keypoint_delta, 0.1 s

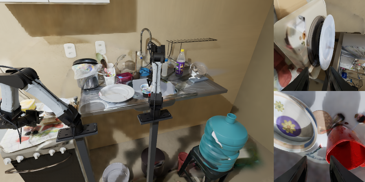R 129 596 1111, -14 99 1, 73 11 -67, 36. L -633 607 733, 8 40 91, 9 -92 39, 33. Camera 608, 0 50 86, 100 0 0

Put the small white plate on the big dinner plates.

R501503513508498516496501517 L505502502501496500505490506
